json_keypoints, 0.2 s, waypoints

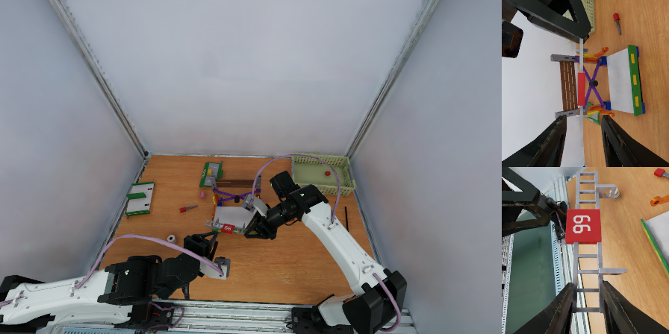R 201 -50 266, -20 74 -64, 85 -19 -48, 25. L 169 51 287, 76 -45 -47, -48 9 -87, 33. Camera -51 -64 895, 63 2 -77, 3 -100 0
{"right": {"points": [225.1, -139.4, 342.4, 182.2, -45.9, 276.7, 220.4, -54.3, 255.0]}, "left": {"points": [77.8, 104.4, 343.9, 156.4, 53.4, 264.4, 182.0, 48.5, 310.4]}}

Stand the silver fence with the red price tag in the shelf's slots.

{"right": {"points": [225.6, -139.7, 342.5, 192.8, -48.8, 270.6, 209.9, -52.6, 260.9]}, "left": {"points": [78.2, 105.7, 343.9, 157.8, 54.3, 265.8, 183.0, 50.8, 311.1]}}
